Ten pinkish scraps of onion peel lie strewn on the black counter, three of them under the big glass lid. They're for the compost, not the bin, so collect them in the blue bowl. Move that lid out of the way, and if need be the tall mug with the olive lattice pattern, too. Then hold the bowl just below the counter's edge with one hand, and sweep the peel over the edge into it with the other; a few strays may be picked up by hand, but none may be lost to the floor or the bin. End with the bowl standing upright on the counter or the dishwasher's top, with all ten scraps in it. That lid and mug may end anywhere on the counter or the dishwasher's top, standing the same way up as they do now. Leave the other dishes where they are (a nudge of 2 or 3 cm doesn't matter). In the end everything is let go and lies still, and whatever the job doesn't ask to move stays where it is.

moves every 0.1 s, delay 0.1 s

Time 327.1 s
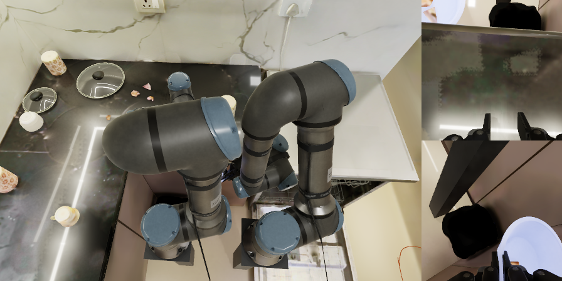C561 R514760351438577485427451547007 L472738401500600500400500497032

L419503574500514500500
L428505566500512500500
L447512548500509500500
L462517534500506500500
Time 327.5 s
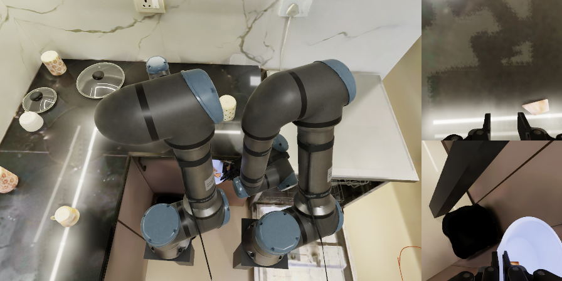C561 R514760351438577485427451547007 L453738419500600500400500509032

L477515520500503500500
L487511512
L493507507
L496504504
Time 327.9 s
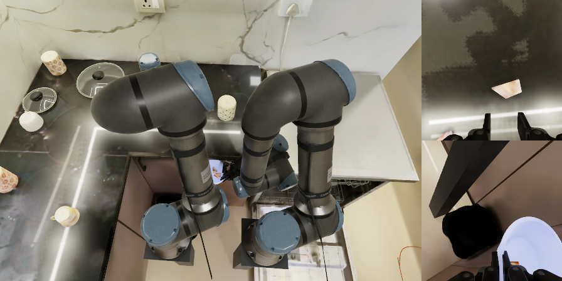C561 R514760351438577485427451547007 L446741425500600500401500513032

L498502502
L498501502
hold
hold
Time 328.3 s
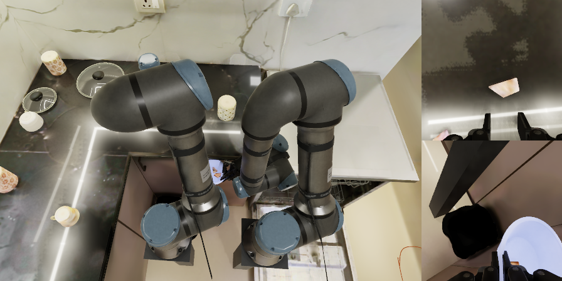C561 R514760351438577485427451547007 L445742426500600500401500513032

hold
hold
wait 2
L499501492500500500484
L497501484500500500484
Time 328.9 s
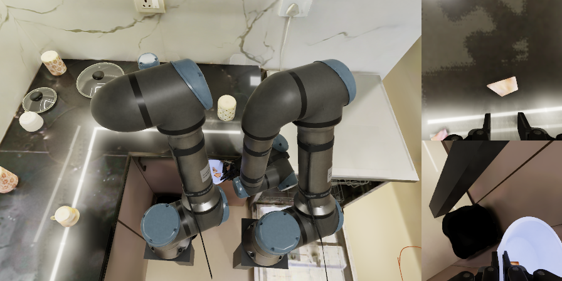C561 R514760351438577485427451547007 L445742426500600500401500513032

L495501473500489500484
L493501465500479500490
L493500458500457500500
L493500454500439500500
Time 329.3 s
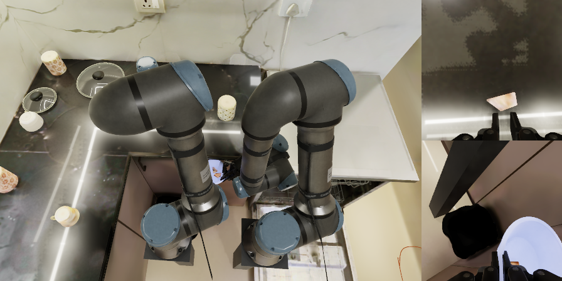C561 R514760351438577485427451547007 L444743421500600500400500506016

L500500449500424500500
L507500445500414500500
L526501440500411500500
L542501437500410500500
